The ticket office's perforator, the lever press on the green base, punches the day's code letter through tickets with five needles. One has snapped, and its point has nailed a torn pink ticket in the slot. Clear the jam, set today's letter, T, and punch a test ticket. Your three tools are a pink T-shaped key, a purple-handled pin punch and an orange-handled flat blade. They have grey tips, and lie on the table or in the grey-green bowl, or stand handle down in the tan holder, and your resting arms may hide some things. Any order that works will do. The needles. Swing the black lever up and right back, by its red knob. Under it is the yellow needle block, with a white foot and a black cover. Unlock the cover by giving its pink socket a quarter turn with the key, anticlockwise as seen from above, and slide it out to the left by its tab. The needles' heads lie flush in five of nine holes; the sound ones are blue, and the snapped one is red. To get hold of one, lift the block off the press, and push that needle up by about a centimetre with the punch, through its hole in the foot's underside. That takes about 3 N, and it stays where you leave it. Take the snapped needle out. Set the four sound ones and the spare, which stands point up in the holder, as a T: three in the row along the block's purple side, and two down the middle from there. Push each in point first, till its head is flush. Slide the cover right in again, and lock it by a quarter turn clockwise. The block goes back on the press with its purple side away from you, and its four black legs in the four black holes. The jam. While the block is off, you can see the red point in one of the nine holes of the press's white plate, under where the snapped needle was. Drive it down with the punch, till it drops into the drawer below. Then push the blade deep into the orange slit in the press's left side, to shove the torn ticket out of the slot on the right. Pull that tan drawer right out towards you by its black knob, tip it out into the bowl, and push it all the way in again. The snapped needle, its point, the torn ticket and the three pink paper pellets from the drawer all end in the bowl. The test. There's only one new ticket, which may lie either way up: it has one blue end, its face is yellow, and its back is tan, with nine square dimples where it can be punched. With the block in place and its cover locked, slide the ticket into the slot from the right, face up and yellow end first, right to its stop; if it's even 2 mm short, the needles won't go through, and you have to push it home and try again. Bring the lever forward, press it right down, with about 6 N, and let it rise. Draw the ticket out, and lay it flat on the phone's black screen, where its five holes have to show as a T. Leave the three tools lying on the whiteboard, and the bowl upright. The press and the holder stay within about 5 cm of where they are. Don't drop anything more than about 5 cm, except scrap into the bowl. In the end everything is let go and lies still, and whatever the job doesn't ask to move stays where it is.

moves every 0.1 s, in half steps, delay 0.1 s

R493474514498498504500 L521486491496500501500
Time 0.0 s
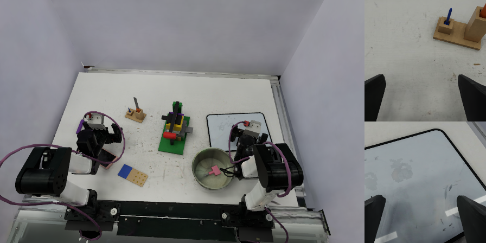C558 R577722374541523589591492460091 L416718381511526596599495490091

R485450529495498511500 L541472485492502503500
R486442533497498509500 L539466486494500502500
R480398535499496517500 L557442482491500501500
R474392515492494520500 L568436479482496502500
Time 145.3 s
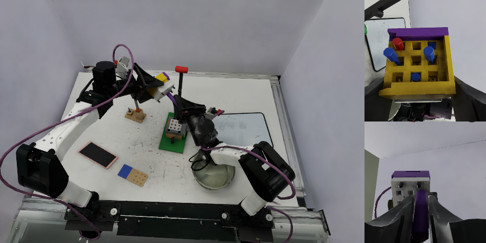C558 R492668383467486593466594502015 L477655386579527555536407494067

R500496500 L502500496
R500496500 L502502496
L502502496
L502502496
L502502496
L502502496
R511504488 L502502496
R524508475 L502502496
R535514465 L502502496
R542518458 L502502496
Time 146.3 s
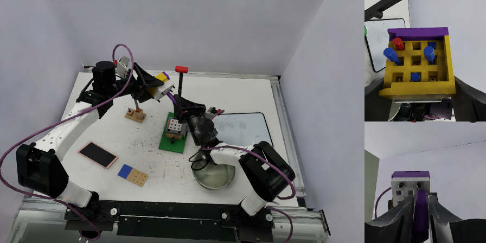C558 R492668382467486593466594502015 L477655386579527554536407494067

R544520457
R536518467 L492498510
R535518472 L485498517504492502490
R536520474 L484496523505490504490
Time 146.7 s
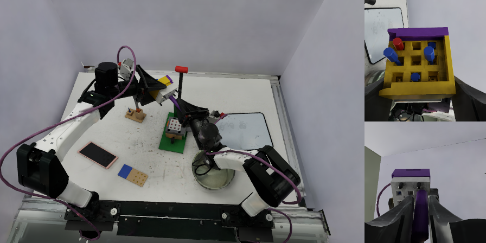C558 R495669379467485593465594502015 L479656382583528549535406495067

R537522473 L485498522505490504490
R539522472 L488494522507490503490
R539520472 L486492526508488502490
R541520471 L488490525508488502490
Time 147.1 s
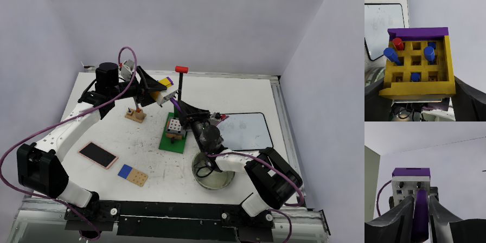C558 R496670377466486593466594502015 L480657382583529547535406496067

R536518474 L488490525508490502490
R532516479 L488490522508490502490
R528512481 L490490518508492502490
R530512483 L491490515507494500490
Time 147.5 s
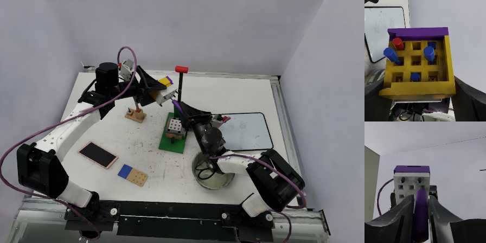C558 R497670376466486593466594502015 L479657383582529550536407496067

R528512484 L493490514507494500490
R528512484 L495492511504496499490
R522526490493502497490 L504490495503504498490
R512568504481504486490 L526488474500518493490
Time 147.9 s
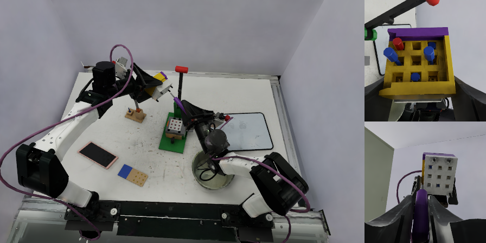C558 R500661371466473590458590511016 L474657389573531561540408498067

R504584517475506483490 L532486465500522493490
R500572519477504484490 L529486467499520491490
R498556518481504486490 L525488472500518493490
R498546516485504488490 L521488477498516494490
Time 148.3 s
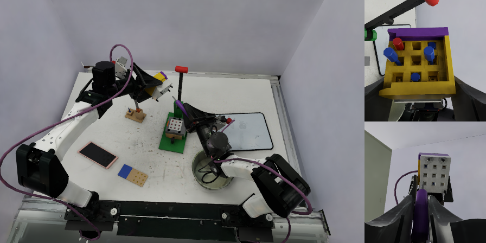C558 R501667372466480592462592506016 L476657388576529558539408496067

R497532509490504492490 L512492482498510494490
R499518506495502496490 L506496491498506497490
R501506502
hold
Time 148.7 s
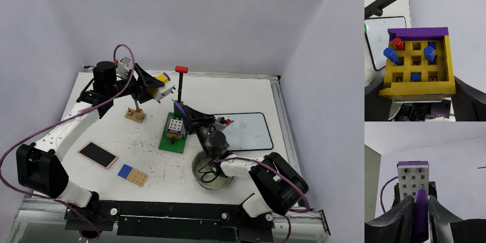C558 R500672373465486593466594501016 L477656385580528554537407493067

R502494499
R502494499
R502494499
R501494497
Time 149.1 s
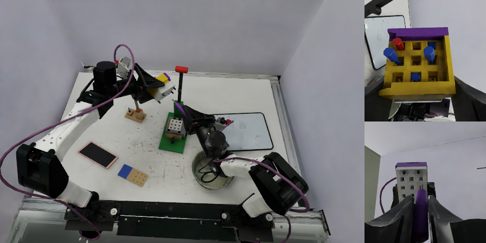C558 R500672373466487593466594501016 L477655385580528553536407494067

R501494497
R499492498
R499492498
R499492498
R497494499503496493490
R496496501505490485490
R494500502507484471490 L484484508498494501490
R492502503509478458490 L469468518498490501490
R486502500508472454490 L453448526500486500490
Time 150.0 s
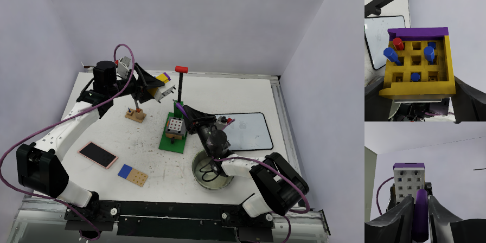C558 R502673374463488592473596501015 L477653386580528554536407494067

R477500498510470453490 L440440532498482501490
R473494499510470460490 L437454532497482502490
R474492500510470460490 L436460530492482503490
R477492498510472460490 L438466529489482502490
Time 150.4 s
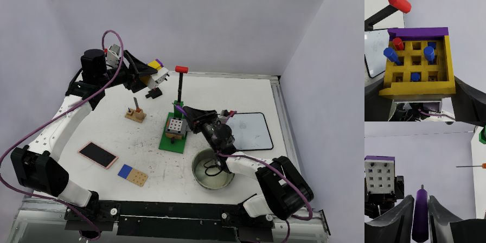C558 R501676375453494588489599500016 L471642390576524560536407492067

R482488498510474465490 L444472527488484503490
R482486498512474463490 L439466528489484502490
R483488499511472462490 L438462529489482502490
R486486500512474463490 L441468527489484502490
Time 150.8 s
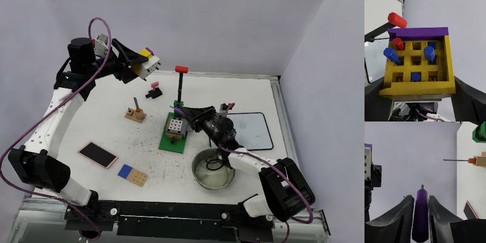C558 R500677375443502582507600502015 L462632395571524566536407496067

R486486500512472461490 L456486517489488502490
R486490497512470456490 L473508506489494502490
R484492498513468451490 L486524500488496503490
R486496500514466448490 L488524500489498502490
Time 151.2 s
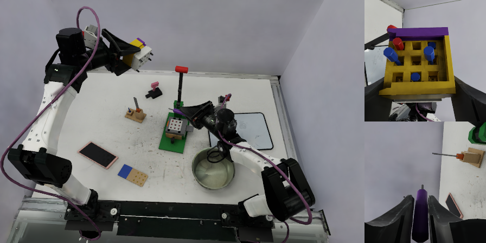C558 R499677376435510576524597507015 L458628397568525569536407498067

R486504500513466446490 L489520502492498503490
R487514502510464446490 L489514502494498502490
R488526503507466445490 L489512502
R489532505504466445490 L492508503
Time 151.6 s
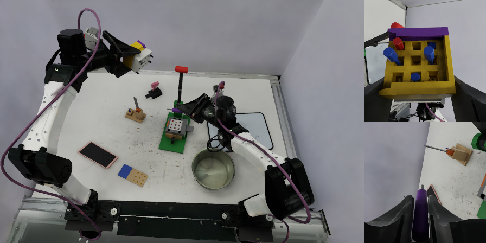C558 R497676378429521567544588518015 L457630397568528568537407502067

R491532504504466445490 L496504501
R491528504507464445490
R488528503507464445490
R487530502505464446490
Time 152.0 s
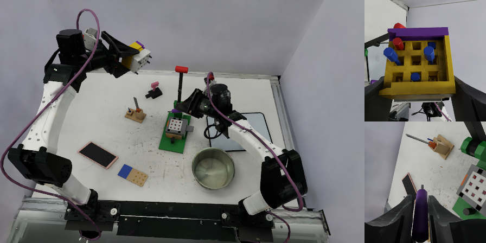C558 R496679381429535560560576526015 L457630397567528569537407502067

R486532500505464446490
R483532499505464446490
R482532498505464446490
R485532503506466443490
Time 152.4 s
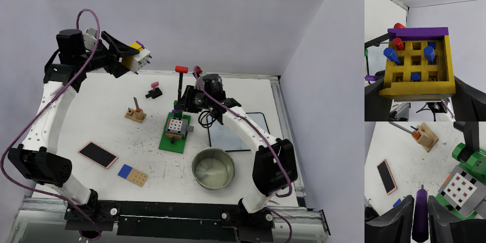C558 R494683385431552551572557539016 L457630397567528569537407502067

R487532506506466443490
R490534507506466443490
R492534505504468445490
R495536503504468445490
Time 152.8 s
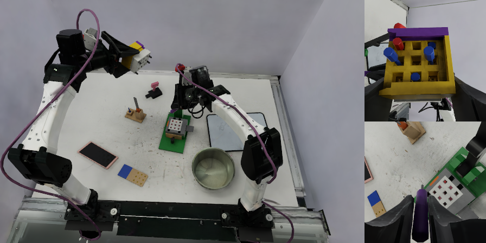C558 R490687389439566544577537552016 L457630397567528569537407502067

R497532502504468445490
R497532502504468445490
R497530502503468443490
R498530501503468443490
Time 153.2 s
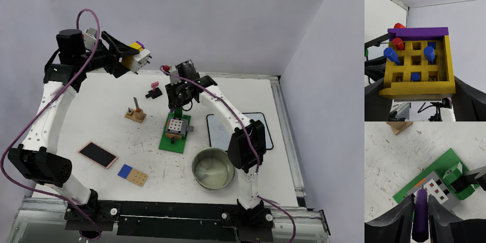C558 R487691393450577540576517563016 L457630397567528569537407502067

R506524491500476457490
R512524485499480462490
R514520481497484466490
R508506490500486474490
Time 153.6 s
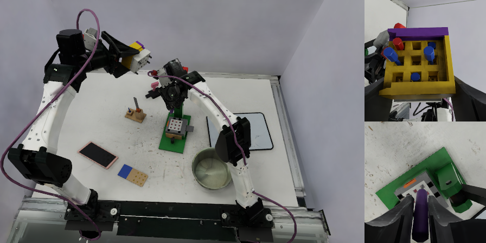C558 R486695394460584537571503570016 L457630397567528569537407502067

R500508486498488482490
R501514476496492486490
R499512477495494492490
R498516479496494493490
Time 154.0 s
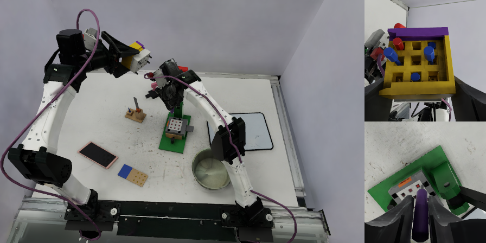C558 R486696395465586537569497572016 L457630397567528569537407502067

R500522481496496493490
R501522483497496495490
R498506487
R496490491
